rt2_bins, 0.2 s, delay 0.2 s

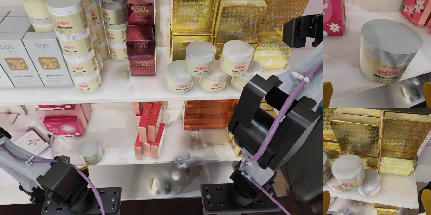R 246 -351 283, 89 11 -45, 14 -99 3, 92. L 248 354 -339, 88 -37 -29, -34 -93 15, 92. Camera -245 8 567, 67 -2 -75, -4 -100 0

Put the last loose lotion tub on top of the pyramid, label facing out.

0 128 128 128 128 128 127 0 128 128 128 129 127 128 0
